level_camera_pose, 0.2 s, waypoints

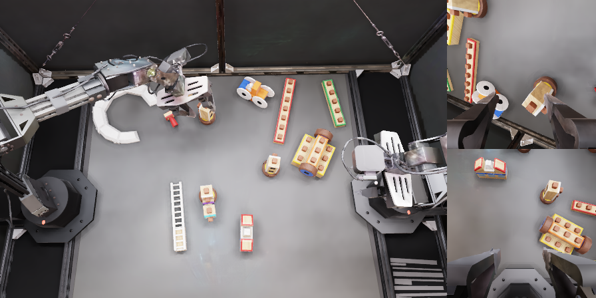R 290 690 156, -43 90 -1, -2 0 100, 51. L -62 787 367, 47 89 1, -88 46 -5, 56. Camera 925, -1 95 31, 100 1 0
R572672289457590499498500600051 L484697342547589501412546495056

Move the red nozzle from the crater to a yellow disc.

R573673289457590499497500600051 L471695348527596498407525473056
